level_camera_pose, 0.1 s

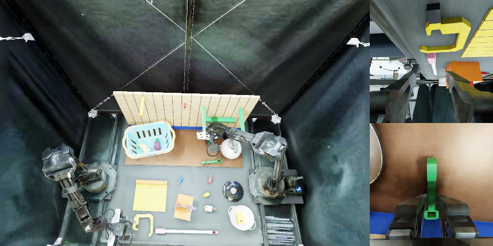R 171 1209 491, -1 100 8, -99 0 -11, 11. L -218 1136 -9, 74 66 -8, 11 0 99, 44. Camera 1228, 2 90 44, 100 -2 0
R543802373499600508401500489011 L445784248574566492511500599044

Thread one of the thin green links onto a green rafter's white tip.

R542797373498600509401499489000 L445784248574567492511500599044
